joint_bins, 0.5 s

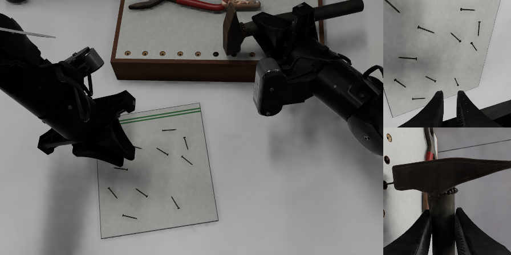R joints 28 128 -58 -16 -53 -73, 457 -13 106, 74 64 -19, 28 -4 96, 21. L joints -6 104 -57 -36 60 7, 274 170 80, -17 -51 -85, 22 -86 47, 12. Camera 3 3 707, 44 11 -89, 7 -99 -9

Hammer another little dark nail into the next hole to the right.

137 143 127 151 128 78 0 132 138 128 144 145 61 31
